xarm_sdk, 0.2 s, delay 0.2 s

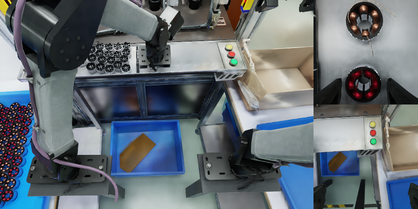R 272 -273 311, 46 1 -89, 0 -100 -1, 90. L 371 -2 24, 41 3 -91, 5 -100 -1, 49. Camera -96 1 557, 48 -2 -88, -2 -100 1
right.set_servo_cartesian([272.3, -272.5, 310.6, -179.5, -27.2, -0.3])
right.set_gripper_position(850)
left.set_servo_cartesian([370.6, -1.9, 23.9, -179.3, -24.0, 2.4])
left.set_gripper_position(463)

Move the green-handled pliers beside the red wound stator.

right.set_servo_cartesian([272.3, -272.4, 310.6, -179.5, -27.2, -0.3])
left.set_servo_cartesian([370.7, 11.4, 82.5, -179.7, -24.7, 3.4])
